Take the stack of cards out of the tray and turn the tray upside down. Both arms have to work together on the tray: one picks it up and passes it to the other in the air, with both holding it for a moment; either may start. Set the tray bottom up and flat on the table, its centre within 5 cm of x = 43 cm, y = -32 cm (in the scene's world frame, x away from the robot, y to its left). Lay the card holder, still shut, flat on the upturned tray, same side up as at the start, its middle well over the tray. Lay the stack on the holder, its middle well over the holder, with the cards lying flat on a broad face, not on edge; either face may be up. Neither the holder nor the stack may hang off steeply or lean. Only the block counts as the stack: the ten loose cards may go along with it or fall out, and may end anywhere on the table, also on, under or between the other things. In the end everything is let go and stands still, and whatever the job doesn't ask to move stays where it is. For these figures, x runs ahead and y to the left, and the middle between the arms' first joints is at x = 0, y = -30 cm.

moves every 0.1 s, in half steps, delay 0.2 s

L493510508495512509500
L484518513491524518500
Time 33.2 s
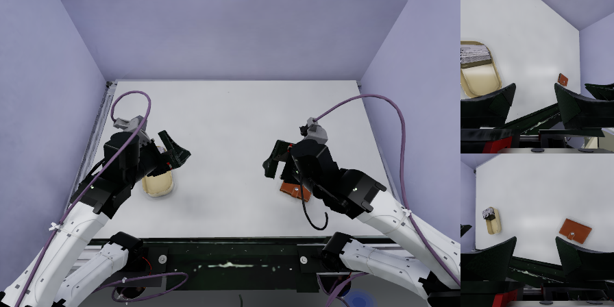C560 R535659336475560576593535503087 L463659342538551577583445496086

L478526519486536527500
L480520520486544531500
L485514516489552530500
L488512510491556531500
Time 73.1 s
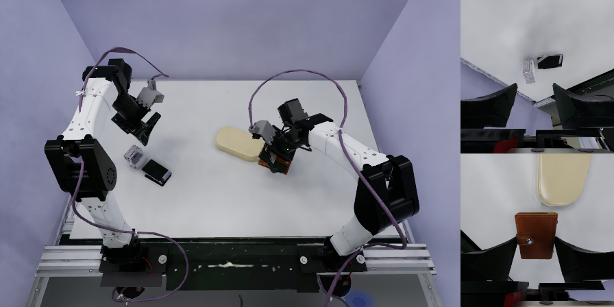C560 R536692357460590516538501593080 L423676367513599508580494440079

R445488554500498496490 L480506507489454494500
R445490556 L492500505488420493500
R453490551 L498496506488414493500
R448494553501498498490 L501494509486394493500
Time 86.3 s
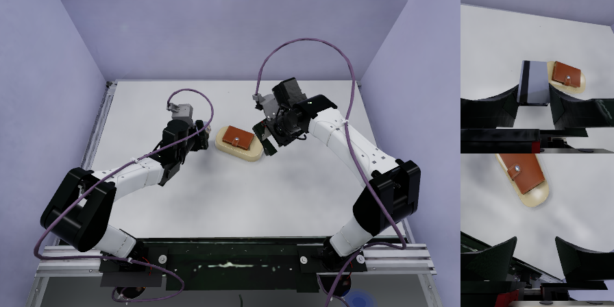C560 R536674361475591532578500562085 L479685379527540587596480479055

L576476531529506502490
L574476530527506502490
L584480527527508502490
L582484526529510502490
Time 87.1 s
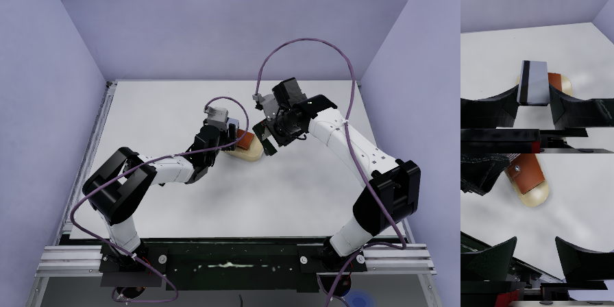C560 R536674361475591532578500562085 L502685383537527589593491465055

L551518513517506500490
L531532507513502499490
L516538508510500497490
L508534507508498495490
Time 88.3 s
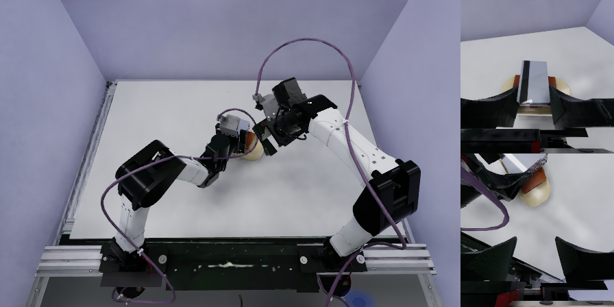C560 R536674361475591532578500562085 L511692387539515591592494461058

L495540490493500506500
L492524482493500508500
L488498476493500506500
L483476466493500506500
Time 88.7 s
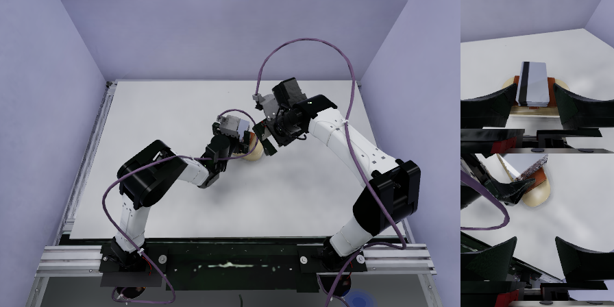C560 R536674361475591532578500562085 L511692387539514591592493462081

L479452458493500506500
L478430456494500504500
L478412457
L473412452
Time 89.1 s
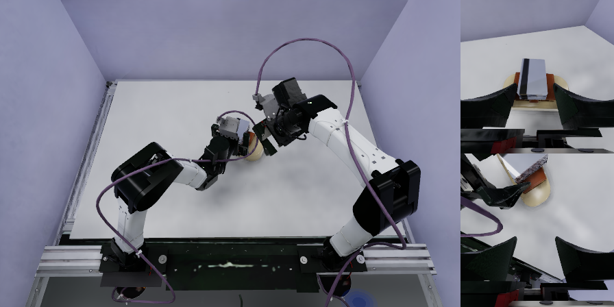C560 R536674361475591532578500562085 L510687383539515591592495461081

L468422443492500505500
L469444446491500507500
L470460450488498508500
L476490467488498508500
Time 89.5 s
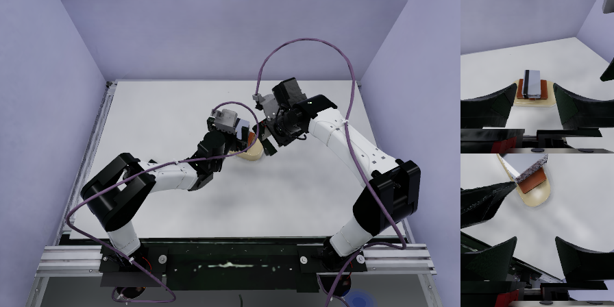C560 R536674361475591532578500562085 L508669377540511591592493460081

L481516478488498510500
L484526485488498508500
L485524488491498507500
L487518489492500505500
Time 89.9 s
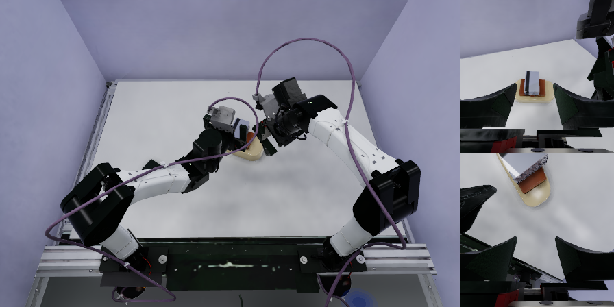C560 R536674361475591532578500562085 L506666374540513591592494461081

L489516489492500504500
L491510490495500502500
L494500493
L497494497
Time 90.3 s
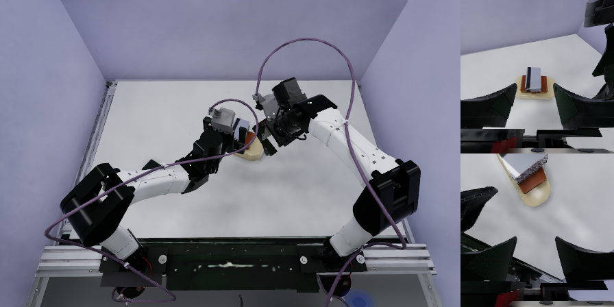C560 R536674361475591532578500562085 L505669373539518591592496461081

L500494500
hold
hold
hold
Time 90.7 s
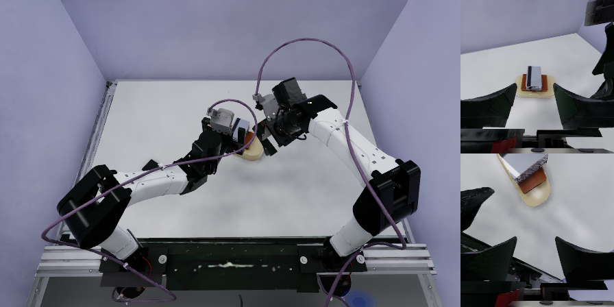C560 R536674361475591532578500562085 L504668372539517591592495461081

hold
hold
hold
hold
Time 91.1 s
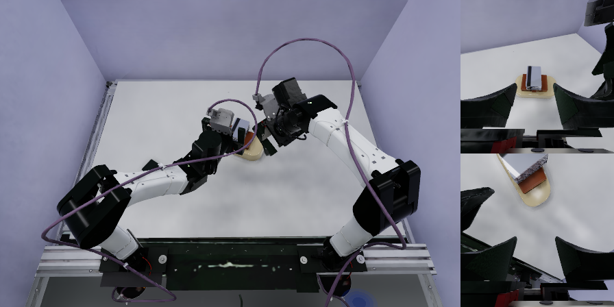C560 R536674361475591532578500562085 L504668372539517591592495461081

hold
hold
hold
hold
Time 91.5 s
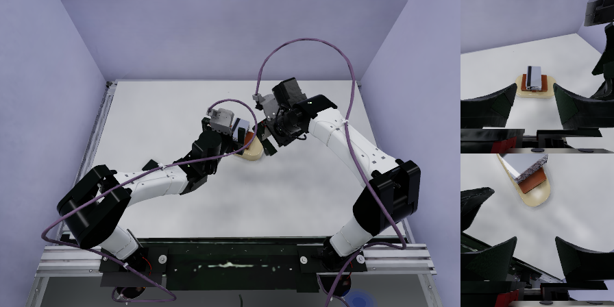C560 R536674361475591532578500562085 L504668372539517591592495461081

hold
hold
hold
hold
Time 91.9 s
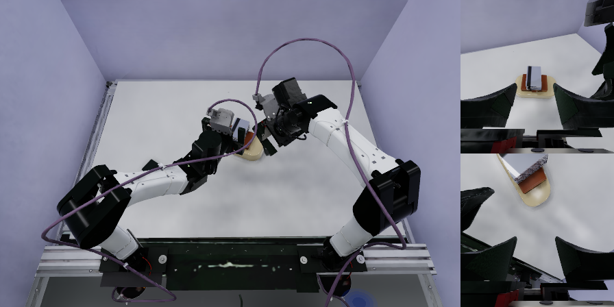C560 R536674361475591532578500562085 L504668372539517591592495461081

done
